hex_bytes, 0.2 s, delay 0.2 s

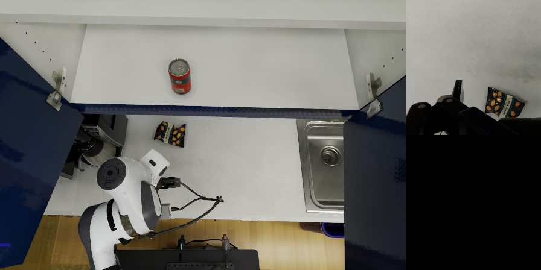R -136 884 136, 17 98 8, -99 17 -4, 87. Camera 1327, 0 94 34, 100 0 0

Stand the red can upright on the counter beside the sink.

6DD7AF64383769690C01B
